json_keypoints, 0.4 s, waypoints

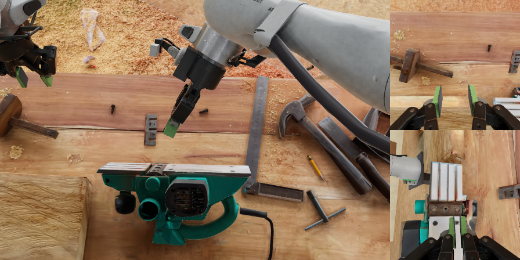R 504 45 127, -64 47 -60, 68 -1 -73, 10. L 574 313 190, 1 -3 -100, 4 -100 3, 44. Camera 174 -15 865, 41 1 -91, 4 -100 0
{"right": {"points": [581.4, -11.7, 199.1, 494.1, 44.8, 137.5, 514.4, 44.7, 115.8]}, "left": {"points": [573.2, 316.6, 309.6, 575.3, 281.1, 190.6, 572.7, 344.8, 188.7]}}

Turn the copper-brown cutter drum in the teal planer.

{"right": {"points": [569.0, 20.1, 175.6, 472.3, 79.1, 133.2, 487.0, 77.7, 108.0]}, "left": {"points": [573.7, 349.1, 330.2, 574.7, 317.1, 210.2, 572.5, 381.0, 210.1]}}
